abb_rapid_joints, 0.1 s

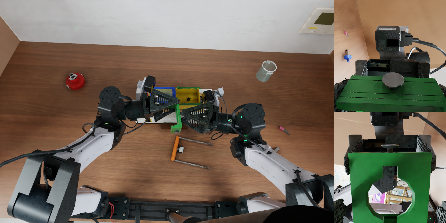R joints 14 76 26 53 -70 84, 248 -26 253, 11 99 2, 17 0 -99, 87. L joints -16 82 34 50 66 -82, 283 13 260, 14 -99 2, -17 0 99, 76. Camera -32 33 836, 45 0 -89, 3 -100 2
T_ROB_R: MoveAbsJ [14.0,76.4,26.4,53.4,-69.7,83.6], vmax, fine, tool0;
T_ROB_R: g_MoveTo 86.8;
T_ROB_L: MoveAbsJ [-15.8,82.4,33.9,50.3,66.4,-82.0], vmax, fine, tool0;
T_ROB_L: g_MoveTo 76.1;

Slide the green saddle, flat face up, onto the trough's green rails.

T_ROB_R: MoveAbsJ [14.0,76.4,26.4,53.1,-69.7,83.5], vmax, fine, tool0;
T_ROB_R: g_MoveTo 87.7;
T_ROB_L: g_MoveTo 34.7;
